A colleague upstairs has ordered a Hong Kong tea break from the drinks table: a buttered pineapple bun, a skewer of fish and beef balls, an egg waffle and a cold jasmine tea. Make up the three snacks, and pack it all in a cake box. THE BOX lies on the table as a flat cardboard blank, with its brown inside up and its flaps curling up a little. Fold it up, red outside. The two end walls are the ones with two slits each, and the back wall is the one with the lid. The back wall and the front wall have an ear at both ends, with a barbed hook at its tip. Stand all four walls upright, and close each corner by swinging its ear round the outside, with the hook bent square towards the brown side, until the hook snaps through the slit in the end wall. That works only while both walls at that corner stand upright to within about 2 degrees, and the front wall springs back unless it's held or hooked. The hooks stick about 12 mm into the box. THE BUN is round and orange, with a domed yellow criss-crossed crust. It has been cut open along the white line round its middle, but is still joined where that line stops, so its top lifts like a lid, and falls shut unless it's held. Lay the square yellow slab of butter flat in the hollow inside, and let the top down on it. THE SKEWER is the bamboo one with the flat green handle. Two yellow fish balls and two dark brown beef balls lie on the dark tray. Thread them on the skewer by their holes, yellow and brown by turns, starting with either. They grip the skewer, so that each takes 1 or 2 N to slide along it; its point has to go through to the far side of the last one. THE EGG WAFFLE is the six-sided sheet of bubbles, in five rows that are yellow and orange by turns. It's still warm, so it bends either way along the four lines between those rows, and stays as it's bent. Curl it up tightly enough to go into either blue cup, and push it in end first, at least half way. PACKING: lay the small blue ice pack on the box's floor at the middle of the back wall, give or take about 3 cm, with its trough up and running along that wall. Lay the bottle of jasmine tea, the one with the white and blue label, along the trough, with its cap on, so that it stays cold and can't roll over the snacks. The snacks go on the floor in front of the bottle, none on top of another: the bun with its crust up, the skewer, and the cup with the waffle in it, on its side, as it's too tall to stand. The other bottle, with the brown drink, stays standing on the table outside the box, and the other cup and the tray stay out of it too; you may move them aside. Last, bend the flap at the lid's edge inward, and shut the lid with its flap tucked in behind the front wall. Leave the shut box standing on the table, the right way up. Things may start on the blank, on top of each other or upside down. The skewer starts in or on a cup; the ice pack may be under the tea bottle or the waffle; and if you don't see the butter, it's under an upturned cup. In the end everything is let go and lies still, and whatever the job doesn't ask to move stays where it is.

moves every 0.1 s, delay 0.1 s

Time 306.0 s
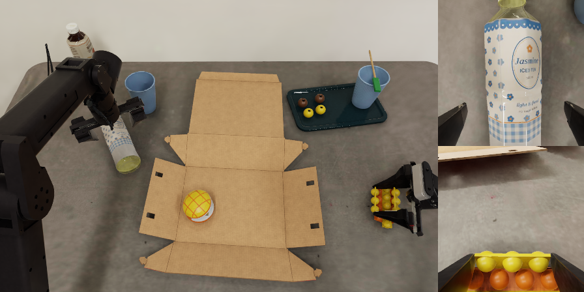C555 R590673334426564521528500596074 L431662375491597522590499543088

R508477495 L496535506501500500500
R508471495490508493500 L497523506
R504472495482514485500 L497517506
R502478493479523480500 L498509503500500500460
R502487491480530478500 L498505500500500500460
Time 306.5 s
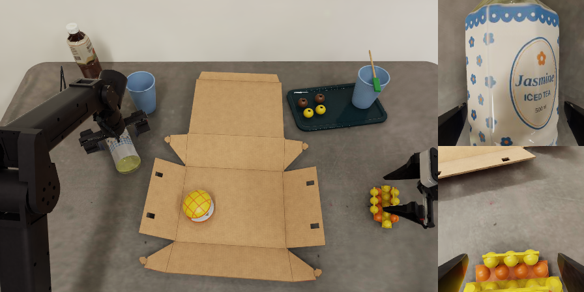C555 R592662333436574521537506593081 L430675377491597522590499544081

R505495487485537480500 L499502499500500500470
R506500487491540481500 L500501500500500499486
R507501487497542485505 L500501500500500499487
R507500490503543487505 L500501499500501499487
R508498491509544491505
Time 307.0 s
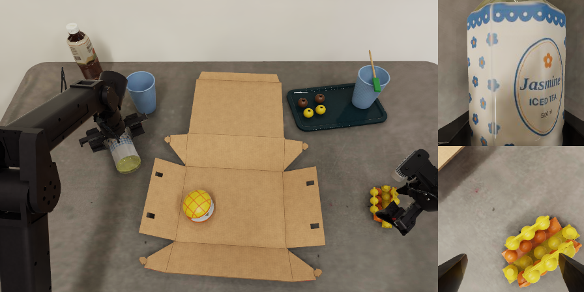C555 R590661326474592531581503559084 L429675377490597522590499544058

R508497492513544494500
R508497493518543498500
R508497494521542501500
R508502496524540505500
R509506499526539507500
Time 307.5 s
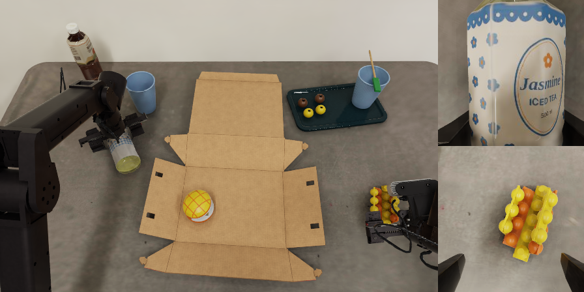C555 R590663318506583555600493500087 L429675377491597523590498544058

R509501503519526504500
R509491507512514501500
R507488508507506499500
R505492505504503499500
R505493504504503499500
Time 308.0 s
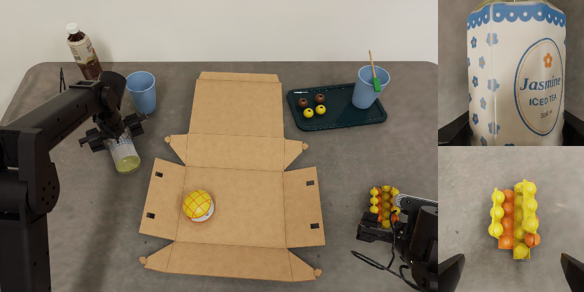C555 R590666318517574565596501474087 L429675377491597523590498544058

R505493504504503499500
R505495503503502499500
R503498501
hold
hold
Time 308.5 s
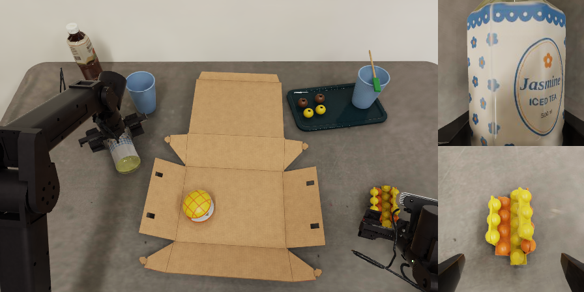C555 R592664318519572567596502472087 L429675377491597523590498543058

hold
R503511511 L500495501
R505522522500499499500 L500489502
R505522525 L500482501
R504515524502498499500 L500476500
R503509519 L501469504503499501490
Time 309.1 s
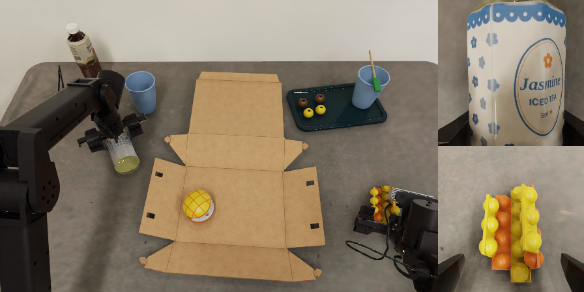C555 R593672324518574565596501472087 L429675376492598520590499543058

R502506515 L501465507505499501490
R501502508502499499460 L501466507505500501490
R500500504501499500460 L501469506505500501490
R499500501500499500466 L501477506505500501490
R499501500500500500484 L501482506505499501490
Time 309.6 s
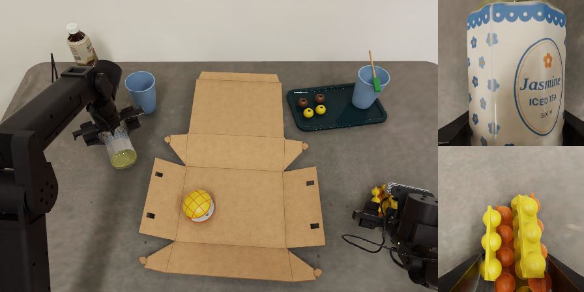C555 R594674329519572567596500473055 L429668376492598518590499544058

R499499500500500500486 L501483507505499501490
R498497500500499500486 L501483507505500501490
R498494499499499500486 L501484507505500501490
R499491500 L501483507505500501490
R499489501 L501486506504500501490
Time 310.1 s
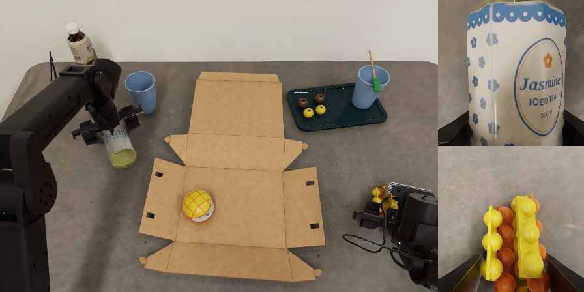C555 R594673329519572567596500473054 L429666376492598520590499543058

R499490501 L501492504
R499494501 L501498501
R499497501
hold
hold
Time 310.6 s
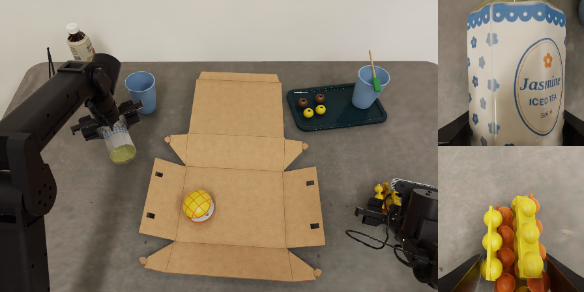C555 R594670329519572567596500473054 L429663377491597522590498543058

hold
R499499502
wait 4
L506491491500506500490
L512482482500512500490
L529482478500522500490
L543488480500528500490
L550497482499532499490
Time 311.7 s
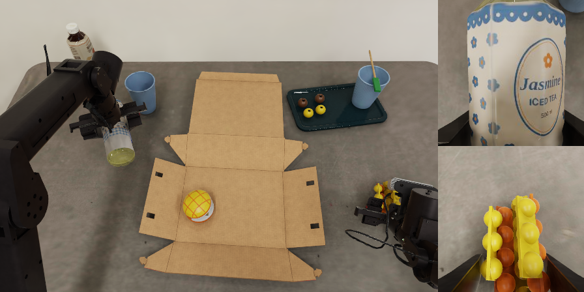C555 R594670329518572567596500473054 L435657372493597524596500528058

L548499484499532499490
L541499487500532499490
L539499488501532499490
L540499489500532499490
L540499489500532499490
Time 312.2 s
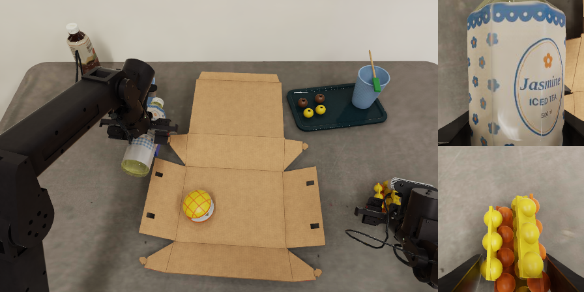C555 R594670329518572567596500473054 L455656365505597523598500479058

L540499488500533499490
L539499488500533498490
L539500488499533498490
L539502488499532499490
L540503487499533499490
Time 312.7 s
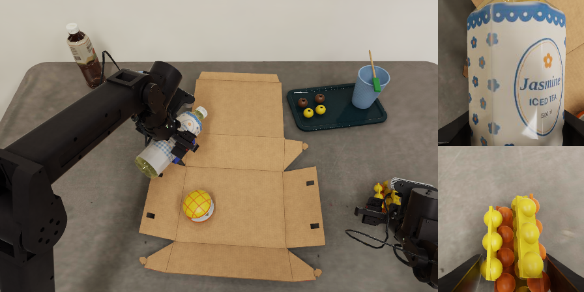C555 R594670329518572567596500473054 L472655361515597519576501436058

L541503485498533498490
L542503485498533498490
L542504484498533498490
L545508482498533498490
L546510481497533498490
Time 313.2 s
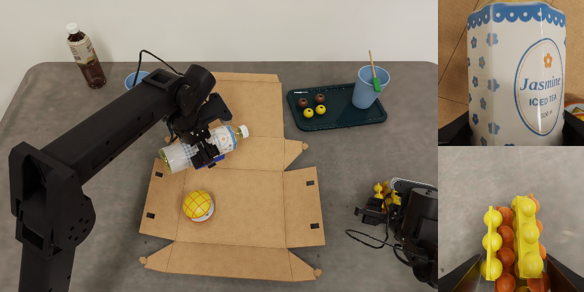C555 R594670329518572567596500473054 L490655357521597511537503407058

L541521483497531498490
L533531484496528498490
L519534490497521498490
L510531495498516497490
L506518497498510497490
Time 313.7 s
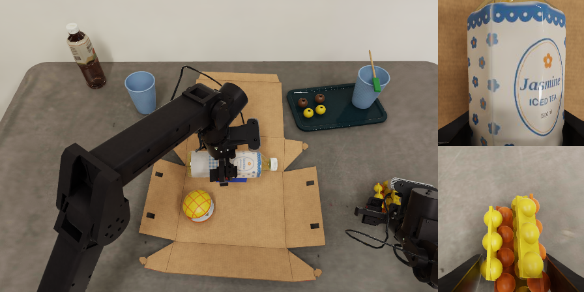C555 R594670329518572567596500473054 L503665353521598501499501400058

L505509496497505497490
L504504494496502497490
L504502494496501496490
L504502494496501496490
L504503494496501497490
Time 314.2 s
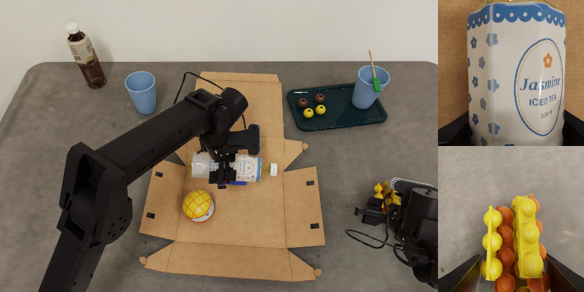C555 R594670329518572567596500473054 L504669353522598500492502400058

L503502496497501498490
L501502497
L500502498
hold
hold
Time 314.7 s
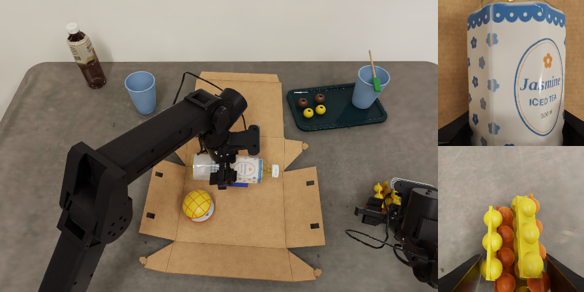C555 R594670329518572567596500473054 L505669352524597498491500400058

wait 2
L500506499
L501510499499501500490
L501511500
L501509501
L501508501
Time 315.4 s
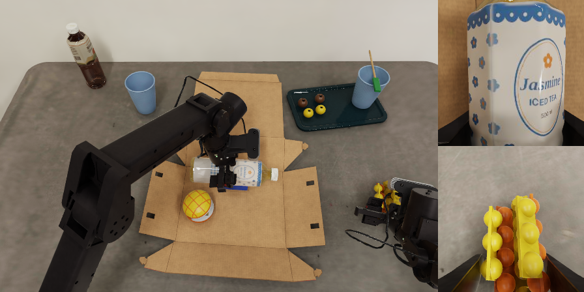C555 R594670329518572567596500473054 L505672351524597496490498400058

L501508501
L501506501
L501503501
hold
hold
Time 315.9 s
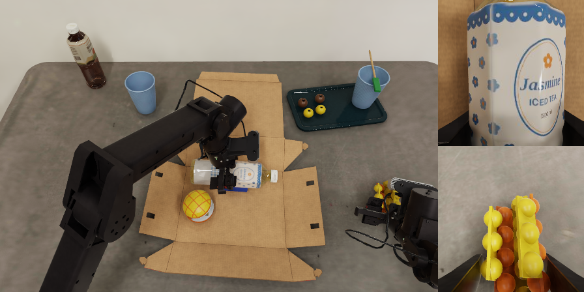C555 R594670329518572567596500473054 L505675352524597496490498400058

hold
L500501500500500500515
L500501500500500500515
L500501500500500500511
L498501499
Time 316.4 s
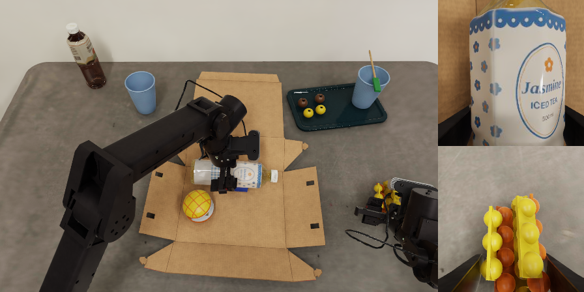C555 R594670329518572567596500473054 L506674352525597496490499400071

L497501499
L497501499
L498501499
hold
L493484500
L489469499
L487456501
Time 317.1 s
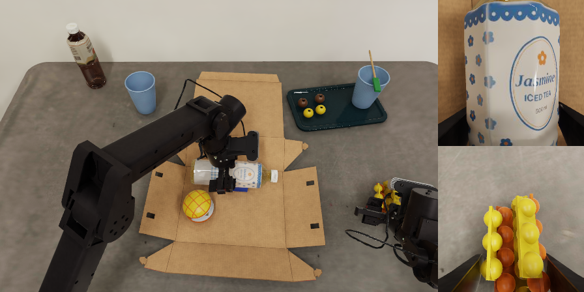C555 R594670329518572567596500473054 L504672351524597495490498401071

L488453501
L482467505
L476479511
L462491523501495499500
L453499531503491498500
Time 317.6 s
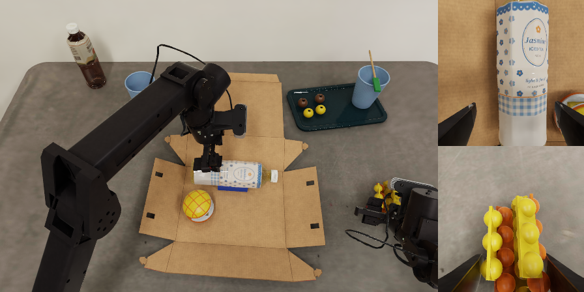C555 R594670329518572567596500473054 L495655356525597498492500400071

L455500533510481493506
L462497532516473488506
L473493532521468484506
L476493533522466482500
L476494532522465481500
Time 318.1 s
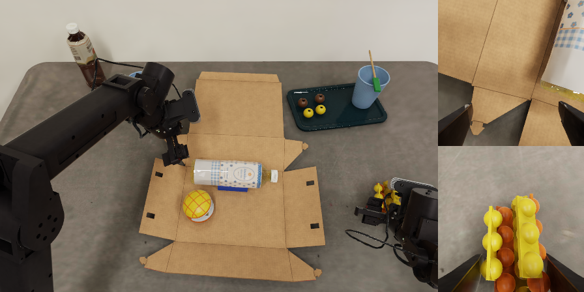C555 R594670329518572567596500473054 L474656367533591525528516405078

L475492532522465480500
L475490532522466478505
L474489532523467477505
L472489531524469476505
L471487531525470475500
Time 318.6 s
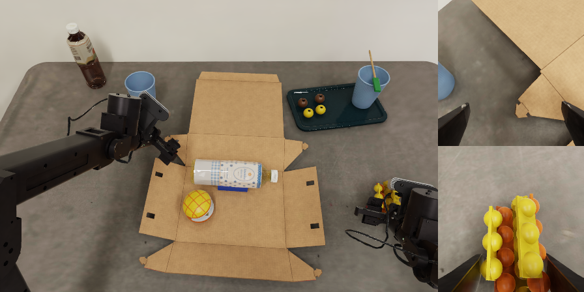C555 R594670329518572567596500473054 L461657376531567567577524440083

L467487532526471473500
L463489532527472472500
L458496533522479478500
L457500534518485484500
L472504534511492491500
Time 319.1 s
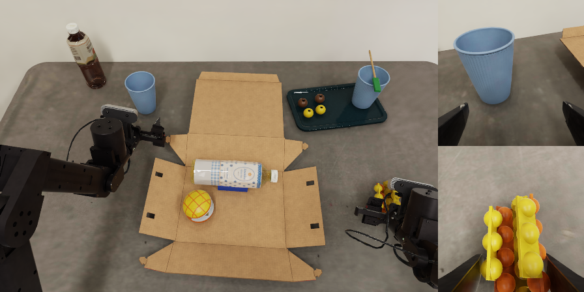C555 R594670329518572567596500473054 L447658387518533593597507479085

L490505532506497496500
L502501520503500498500
L502500507
hold
hold
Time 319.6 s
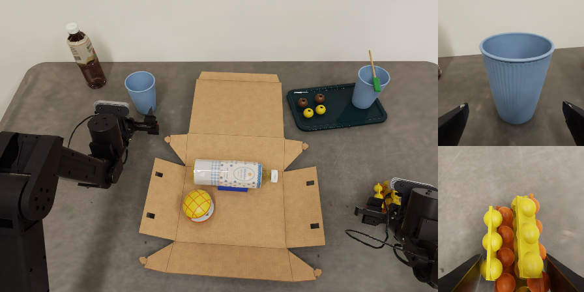C555 R594670329518572567596500473054 L440662398513525596599502486085

hold
hold
L500498501
L500498501
hold
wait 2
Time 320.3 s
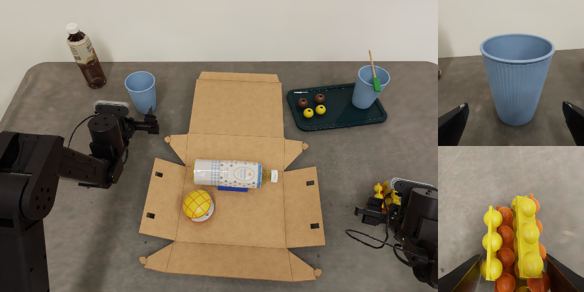C555 R594670329518572567596500473054 L440661399513524596599501487085

L502505513
L504510525
L504515530499501500500
L504517530
L503513523
L502511516
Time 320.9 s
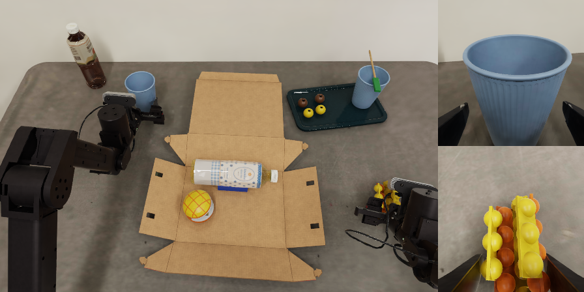C555 R594670329518572567596500473054 L442665411513522597599501486085

L501508512
L501508510
L501506505499500500471
L501505502499500500471
L500503500499500500483
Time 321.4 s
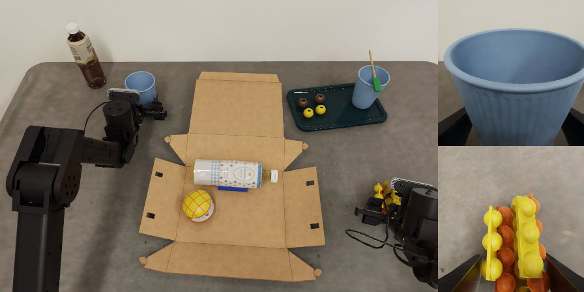C555 R594670329518572567596500473054 L442668416513523597599501486073

L500503500499501500487
L500503500499500500487
L500503499499500500487
L499502499
L499502500
L500503500
L500502499
L500502499
L499502499
L499502500
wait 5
L500491499
L500481499
L500466499499503502490
L500451501500506503490
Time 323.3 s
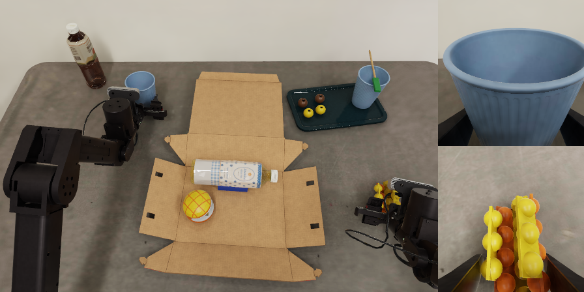C555 R594670329518572567596500473054 L442668415513526596599501486069

L505435496500511505490
L510428490499514506490
L527444471497518508490
L539464455496521509490
R499484500501501507490 L548485444494524509490
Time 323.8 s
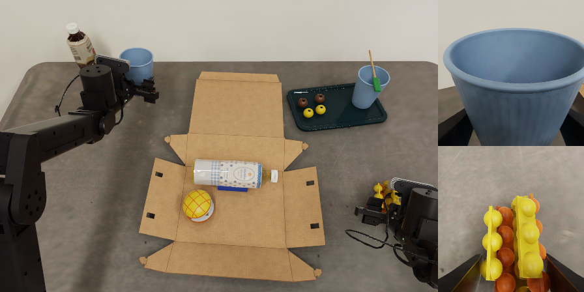C555 R594670329518572567596500473054 L447643408529535589594506467069

R498468500501502514490 L550491442494526509490
R486455499500503526490 L549489442496527509490
R473454495497504535490 L548489442497528508490
R462463492492505540490 L548491441497529507490
R457470492489506542490 L548492441497529507490
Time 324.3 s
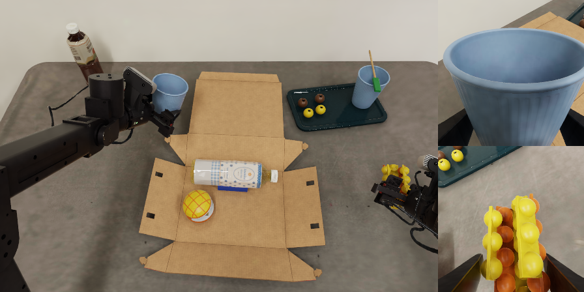C555 R589650331498573569590531470054 L469642381556552565572509431069

R456475493486507542490 L548492440498529505490
R456476494485508541490 L548492440498529504490
R457477494482508539490 L547494440498528502490
R458477494480508538490 L547494440498527501490
R459477494477507537490 L546495440499524500490
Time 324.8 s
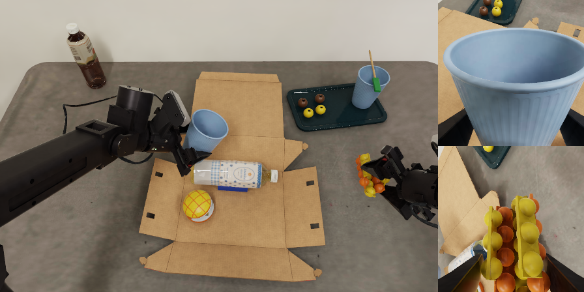C555 R571637330460572557554569451054 L490643354573562530535505406069

R459477494475507536490 L546497440499522499490
R459477494472506534490 L538507452499519498490
R459477494470506532490 L531517463500516497490
R458476494468505530490 L518525481501511497490
R458475493466505529490 L511525492502509497490
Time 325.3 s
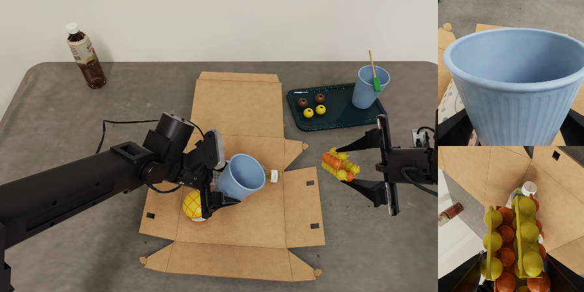C555 R554626331429561537512561422054 L507651330577564503507497400069

R456474493464504527490 L506510500504505496490
R455474493463503526490 L505497501504503496490
R452475493463502523490 L506489502504502496490
R451476493464502520490 L505489502504502496490
R460490495471501515490 L505490502504502496490
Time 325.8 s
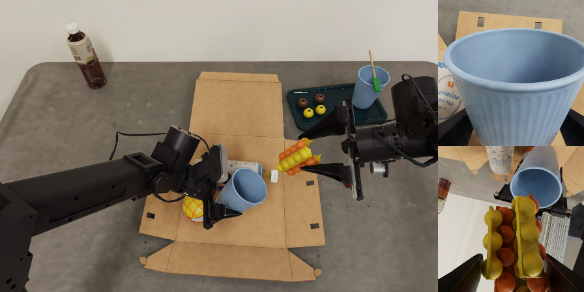C555 R535616331412545516494522403054 L508658329577564499502496400069

R471504497477501512490 L505490502504502496490
R485508498485501507490 L503492501503501498490
R494503497492500504490 L502494500
R498498497496499503490 L501497500
R499499496496499502490
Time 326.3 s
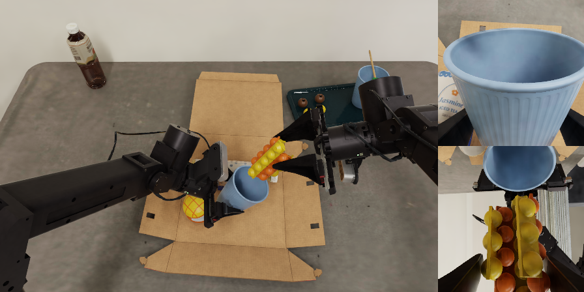C555 R523616331406535507491494401054 L509656329578562500501499400069

R499499496496499502490
R499499496496499502490
R499499497497499501490
hold
hold
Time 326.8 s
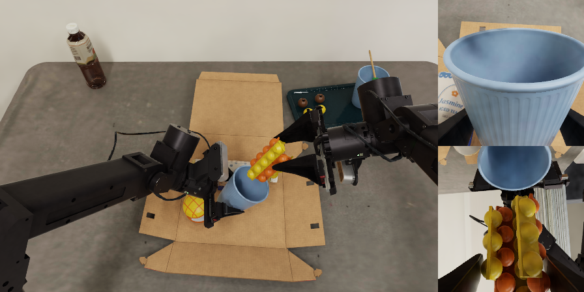C555 R523616330406534505492491401054 L509655329578562500501500400069

hold
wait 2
R498506499
R496512499500500501490
R494516499
R494515499
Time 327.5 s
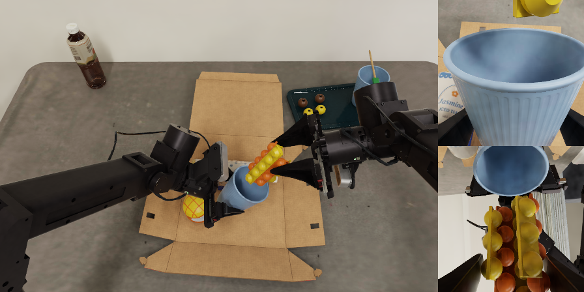C555 R522619329406533504492490401054 L509655329579562500501500400069

R492517500501501501490
R491520501
R490522503
R490523504
R490524504
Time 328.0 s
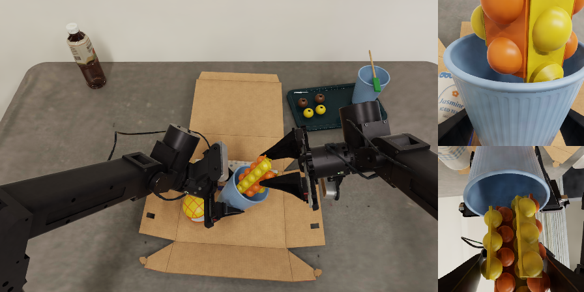C555 R518627328405531503493490401054 L509655329578562501501500400069

R490524504
R492519504
R494513503
R496510503
R496510502
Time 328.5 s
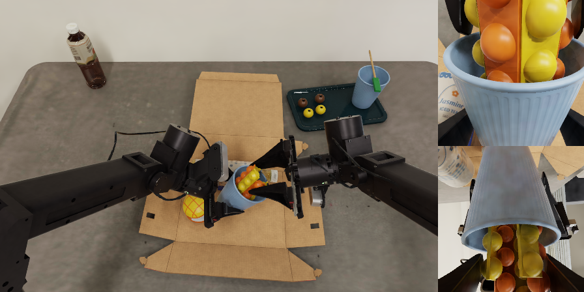C555 R514636329405532504493490401054 L509655329578562501501500400069

R497507502
R498504501
R499502501
hold
hold
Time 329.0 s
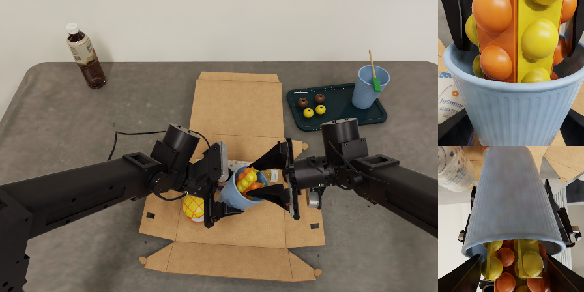C555 R513638329405532504492491401054 L509655329578562501501500400069

R500501501500501500514
R500501501500500500507
hold
hold
hold
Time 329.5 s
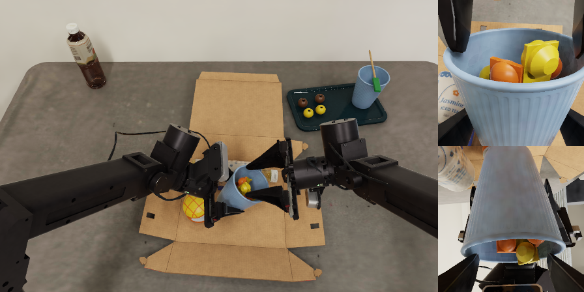C555 R513638329405531504492490401061 L509655329578562501501500400069

hold
hold
hold
hold
R508492500
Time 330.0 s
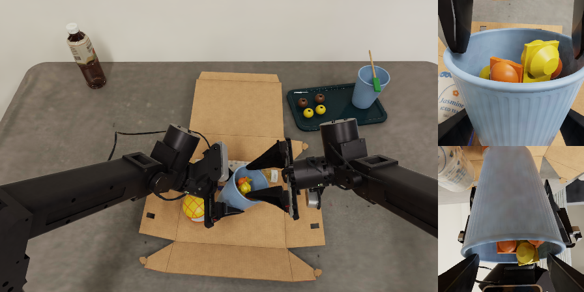C555 R513638329405532504492491401061 L509655329578562501501500400069

R515484499
R533475497
R547471495
R540483508509498500500
R525497520519495500500
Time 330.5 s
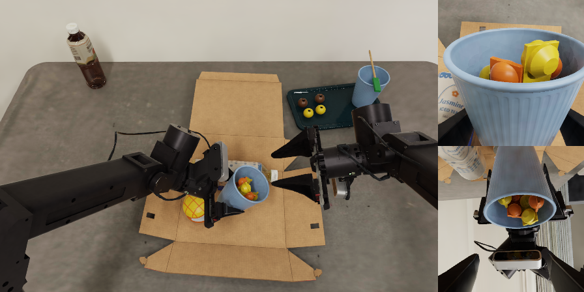C555 R527629331405532507490493401061 L509655329578562501501500400069

R521505537536493498500 L502506500498499509490
R524503547549492498500 L504512501496498519490
R525501548557491496500 L502517499495498526490
R524501546559491495500 L497521497495498529490
R524501542560491492493 L495520497496499530490
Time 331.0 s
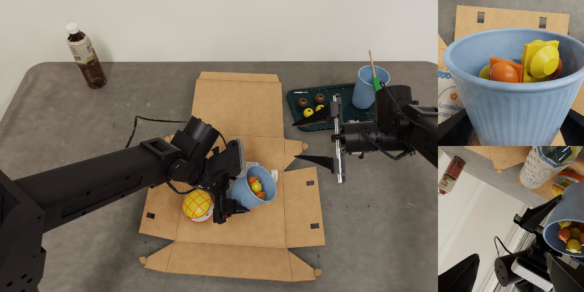C555 R539630349406529517501552415061 L512657330564577499502497400069

R524502540561491490493 L494519497497500530490
R524502537561492488492 L492518496499501530490
R525502536561493487500 L491518496499503530490
R526502534560493485495 L490517496500504531490
R527502532560494483500 L488517496501505531490
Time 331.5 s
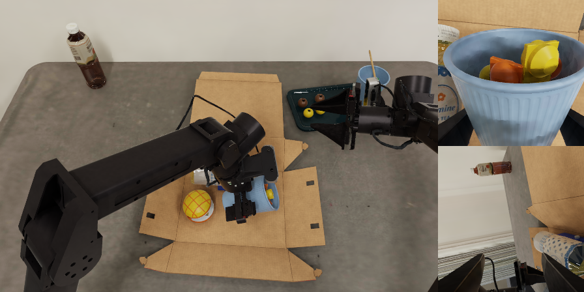C555 R551633367408525531522597488051 L513663330527596497501496400069

R528503529560494481495 L487518496502506531490
R529503528560495479500 L486519496502507530490
R530504527559495477495 L487513497501505521490
R531504525558496476500 L487506497500502512490
R532505522557496475495 L490501499500501506490
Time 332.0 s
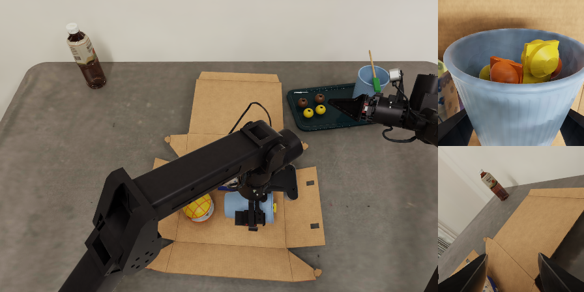C555 R565636379413520544547559565045 L512668330492600499494498400069

R533506521557497474500 L492502500501501504490
R535507518556498472495 L492502500501500504490
R537507516555498471500 L492502500500500504490
R540508514554499469495 L495500499
R541510512553499468500 L496500499
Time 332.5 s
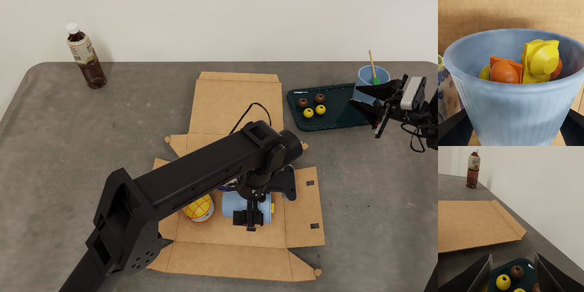C555 R582640388419513557551469580038 L511668330490599499493499400069

R544512508551500467500 L498501500
R547514506550500466500 L499502500
R548515507546501468500
R548516508542501470500
R528513512532501476500
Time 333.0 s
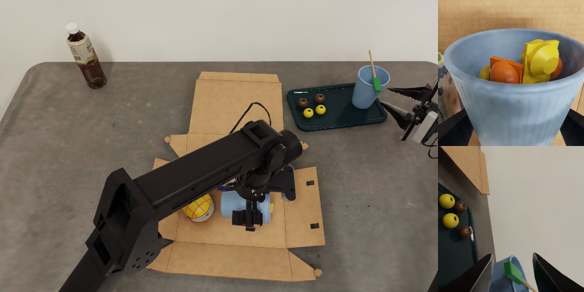C555 R605646392425507566517406529036 L510668330489599500493499400069

R509510516524500481500
R497506512513500490500
R496505506505500496500
R500504501
R502504501
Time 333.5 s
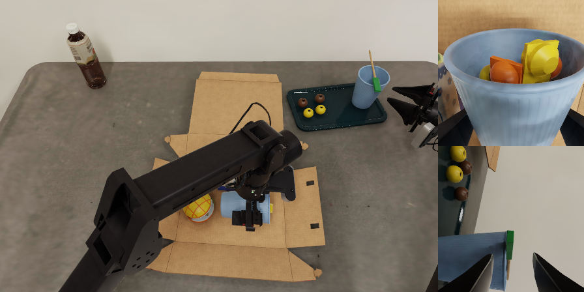C555 R609649397426504567495400501036 L510668330489599499493499400069

R501505501
R501505501
R501504500
R501502500
hold
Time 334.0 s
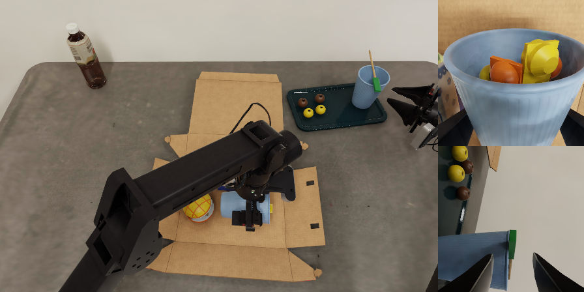C555 R609650397426504567495400501036 L510669330489599499493499400069

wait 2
R490501508 L500503500
R480501517499500501500 L500507500
R478501518 L501508500
R482500513 L502508501
R491499508 L502504501
